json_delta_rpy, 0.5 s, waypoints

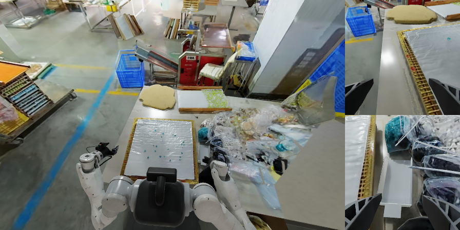R 329 -322 167, 64 0 -77, -6 -100 -4, 56. L 355 434 211, 79 -19 -58, -23 -97 0, 80. Camera -109 -45 1216, 63 3 -78, 7 -100 2

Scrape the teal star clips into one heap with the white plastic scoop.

{"right": {"position": {"x": -1.3, "y": 26.7, "z": -54.4}, "rotation": {"roll": -1.9, "pitch": 3.5, "yaw": -2.0}, "grip": 0.70}, "left": {"position": {"x": 0.6, "y": 28.1, "z": 9.0}, "rotation": {"roll": 0.0, "pitch": -0.1, "yaw": 0.0}}}
